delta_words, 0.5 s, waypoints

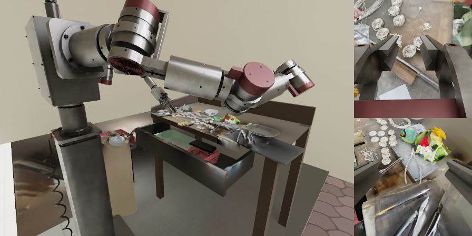R 299 252 871, -18 65 74, 97 0 24, 82. L -31 329 1179, 60 69 -39, -59 6 -81, 30. Camera 517, 0 31 95, 100 1 0

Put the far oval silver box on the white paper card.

R right 0 open 1 L right 1 down 17 away 2 tipaway 0 close 1
